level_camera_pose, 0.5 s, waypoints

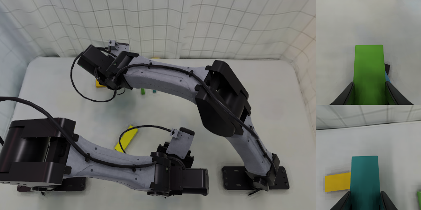R -124 638 423, -12 78 61, 99 14 0, 30. L 76 675 182, 27 68 68, 94 -2 -35, 30. Camera 738, 2 90 43, 100 -2 0
R469660356488578561599514500030 L519669295527568568594498465030

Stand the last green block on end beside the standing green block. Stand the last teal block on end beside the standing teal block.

R497648352478592531580536453000 L500656309528585546592462514000
